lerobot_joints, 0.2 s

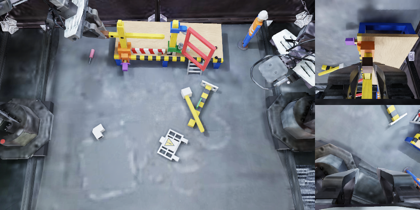R joints -34 -37 37 0 88 -61, 94 -326 211, 1 1 -100, 89 46 1, 32. L joints 59 -1 23 -33 58 -104, 273 181 162, -5 -50 -86, 100 -6 -3, 17. Camera -177 20 787, 31 -1 -95, -3 -100 0
{"right_j1.pos": -33.9, "right_j2.pos": -36.6, "right_j3.pos": 36.7, "right_j4.pos": 0.2, "right_j5.pos": 88.4, "right_j6.pos": -60.6, "right_grip.pos": 52, "left_j1.pos": 58.9, "left_j2.pos": -0.8, "left_j3.pos": 22.8, "left_j4.pos": -32.6, "left_j5.pos": 57.7, "left_j6.pos": -103.6, "left_grip.pos": 27}

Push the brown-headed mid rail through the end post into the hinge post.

{"right_j1.pos": -33.9, "right_j2.pos": -36.6, "right_j3.pos": 36.7, "right_j4.pos": 0.2, "right_j5.pos": 88.4, "right_j6.pos": -60.6, "right_grip.pos": 51, "left_j1.pos": 57.7, "left_j2.pos": -0.4, "left_j3.pos": 22.1, "left_j4.pos": -32.1, "left_j5.pos": 57.1, "left_j6.pos": -104.8, "left_grip.pos": 0}
